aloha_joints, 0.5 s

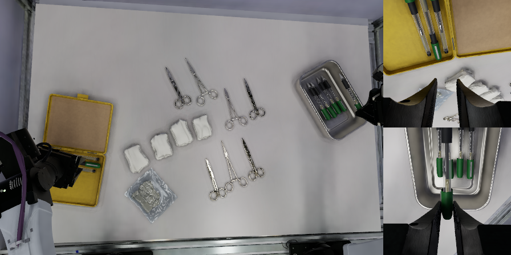R joints -16 116 104 -61 -20 -42, 428 -387 133, 35 25 -90, 50 -87 -5, 15. L joints 25 90 66 -53 4 -47, 282 399 109, 21 2 -98, 93 -31 19, 24. Camera 303 199 850, 10 -13 -99, -1 -99 13
[0.434, 1.574, 1.145, -0.933, 0.067, -0.825, 0.29, -0.277, 2.026, 1.811, -1.059, -0.346, -0.728, 0.17]

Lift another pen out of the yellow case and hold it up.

[0.481, 1.666, 1.103, -0.823, -0.076, -0.872, 0.30, -0.332, 2.069, 1.804, -1.015, -0.321, -0.783, 0.00]
